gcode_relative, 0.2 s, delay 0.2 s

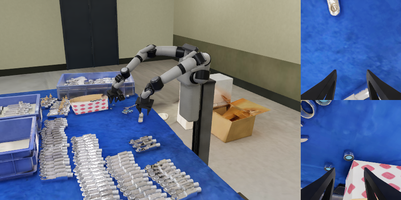R 524 -187 78, 12 -27 -96, 94 35 1, 42. L 418 230 137, -6 -31 -95, -84 53 -11, 44. Camera 908 1703 787, -32 -88 -34, -94 34 0

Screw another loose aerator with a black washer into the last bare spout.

T1 G91 G1 X0.0 Y-1.6 Z-10.2 A0.1 B0.1 C-0.1 S42.0
T2 G91 G1 X-2.9 Y-18.7 Z3.3 A-11.0 B4.8 C4.2 S44.7
